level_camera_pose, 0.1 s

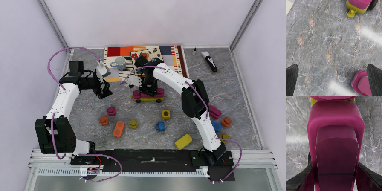R 22 883 518, -18 98 2, 1 -2 100, 42. L -209 791 499, 71 58 41, 49 1 -87, 75. Camera 951, -3 87 49, 100 3 0
R506721379482598502501498600042 L448698375571558541549501413075

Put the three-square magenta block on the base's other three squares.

R506723379483598502501499600024 L448698375570558541550501413075
